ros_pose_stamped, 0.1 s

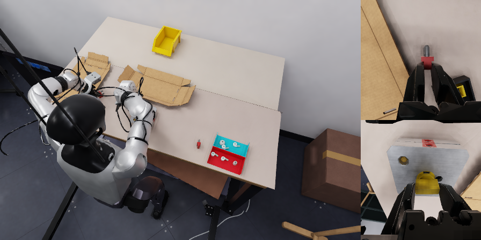R 299 13 63, 4 -26 -96, 99 16 0, 34. L 325 277 28, 39 -13 -91, -31 -95 0, 10. Camera -145 -360 937, 46 19 -86, 38 -92 0
right_pose: {position: {x: 0.2994, y: 0.0126, z: 0.0633}, orientation: {x: 0.642, y: 0.755, z: -0.085, w: 0.101}}
right_gripper: {position: 0.0339}
left_pose: {position: {x: 0.3248, y: 0.2773, z: 0.0278}, orientation: {x: 0.965, y: -0.155, z: 0.207, w: 0.036}}
left_gripper: {position: 0.0099}

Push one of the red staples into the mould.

right_pose: {position: {x: 0.2987, y: 0.0129, z: 0.0613}, orientation: {x: 0.638, y: 0.758, z: -0.082, w: 0.102}}
right_gripper: {position: 0.0472}
left_pose: {position: {x: 0.3248, y: 0.2772, z: 0.0279}, orientation: {x: 0.965, y: -0.154, z: 0.207, w: 0.036}}
left_gripper: {position: 0.0000}
